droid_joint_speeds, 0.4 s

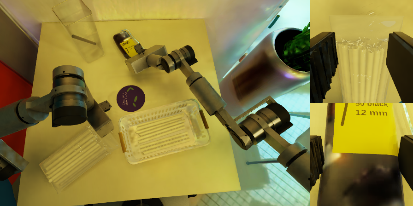R joints 157 -98 -89 -26 12 43 -2, 646 -31 48, 60 31 -74, 46 -89 0, 63. L joints 23 100 -49 -80 -52 118 -30, 341 105 148, -5 6 -100, -81 -58 0, 40. Camera 190 -35 750, 32 -8 -94, -9 -99 5

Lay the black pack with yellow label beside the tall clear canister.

[0.00, 0.00, 0.00, -0.02, 0.01, 0.00, -0.02, 0.00, 0.00, 0.00, 0.00, 0.00, 0.00, 0.00, 0.00, 0.44]
